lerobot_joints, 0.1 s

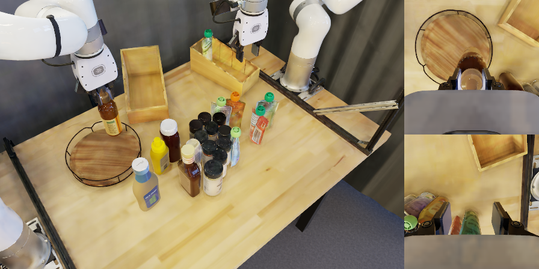R joints 151 46 -168 28 9 74 77, 57 -296 226, -2 0 -100, -16 -99 0, 53. L joints 0 -16 19 53 5 68 -72, 152 171 252, 1 0 -100, 0 -100 0, 29. Camera -526 371 890, 49 -40 -78, -63 -77 0
{"right_j1.pos": 151.2, "right_j2.pos": 45.9, "right_j3.pos": -168.0, "right_j4.pos": 27.9, "right_j5.pos": 9.4, "right_j6.pos": 73.6, "right_j7.pos": 76.7, "right_grip.pos": 60, "left_j1.pos": 0.4, "left_j2.pos": -16.3, "left_j3.pos": 19.1, "left_j4.pos": 53.5, "left_j5.pos": 5.2, "left_j6.pos": 67.9, "left_j7.pos": -71.8, "left_grip.pos": 33}

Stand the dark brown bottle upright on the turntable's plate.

{"right_j1.pos": 155.5, "right_j2.pos": 47.1, "right_j3.pos": -159.0, "right_j4.pos": 27.6, "right_j5.pos": 15.7, "right_j6.pos": 73.7, "right_j7.pos": 86.4, "right_grip.pos": 61, "left_j1.pos": 3.4, "left_j2.pos": -22.7, "left_j3.pos": 22.1, "left_j4.pos": 47.3, "left_j5.pos": 8.1, "left_j6.pos": 67.5, "left_j7.pos": -68.0, "left_grip.pos": 16}
